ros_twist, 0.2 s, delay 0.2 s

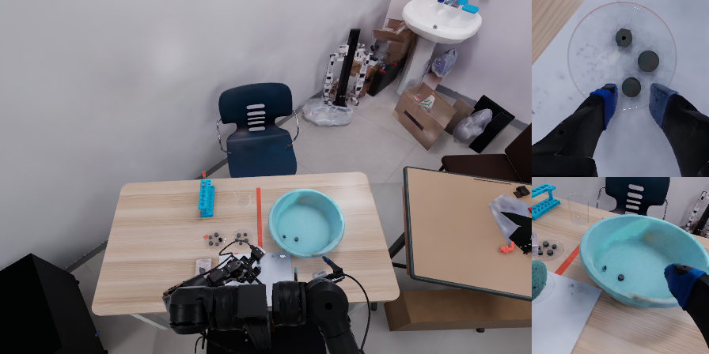R 171 -172 225, 95 27 -18, 30 -95 12, 94. L 220 32 23, 25 -24 -94, -72 -70 -1, 25. Camera -147 -27 1238, 56 -1 -83, -5 -100 -2

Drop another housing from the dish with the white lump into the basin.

right_twist: {linear: {x: 0.000, y: 0.000, z: 0.000}, angular: {x: 0.00, y: 0.00, z: 0.00}}
right_gripper: {position: 0.094}
left_twist: {linear: {x: -0.002, y: -0.003, z: 0.000}, angular: {x: 0.00, y: 0.00, z: 0.00}}
left_gripper: {position: 0.006}
